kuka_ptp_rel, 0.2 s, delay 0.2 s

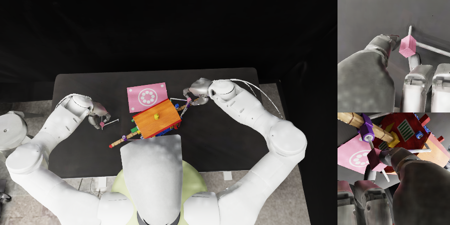R joints 102 -49 -29 86 -87 7 18, 489 -148 172, -11 31 -95, -89 -45 -5, 15, tips -38 -81 196, -36 -102 195, -20 -74 103, 1 -77 96, 20 -84 87. L joints 82 -58 -13 77 -120 27 33, 415 304 53, -38 11 -92, 81 -44 -39, 28, tips -45 74 199, -43 110 199, -20 74 102, 0 76 96, 18 82 86. Camera 58 -20 1217, 33 -2 -94, -3 -100 1

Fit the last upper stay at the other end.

R: PTP_REL {A1 -0.32, A2 0.05, A3 -0.11, A4 -0.07, A5 -0.12, A6 -0.37, A7 -0.04}
R: GRIP(0.0)
L: PTP_REL {A1 -0.31, A2 0.03, A3 0.37, A4 -0.22, A5 -0.27, A6 -0.02, A7 0.18}
L: GRIP(30.4)
